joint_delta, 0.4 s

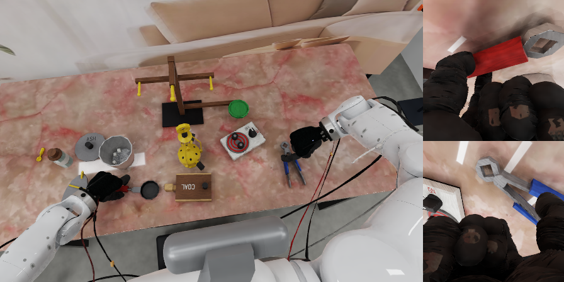R joints -22 -29 -18 -55 -112 -23 -81, 356 -379 59, -20 2 -98, -7 -100 0, 52, tips -2 -113 204, -1 -181 203, 8 -122 130, 21 -121 123, 31 -118 111. L joints 101 -29 -60 -97 53 -12 8, 343 248 16, -12 -48 -87, 98 -21 -2, 17, tips -2 126 186, -6 161 189, -1 122 125, 9 123 120, 18 125 100. Camera 78 -32 914, 40 -7 -91, -17 -99 0

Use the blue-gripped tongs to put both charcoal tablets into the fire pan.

R505518492465483503500520t489509502i491489501l500500500 L500500500500500500500483t500500500r500500500l500500500
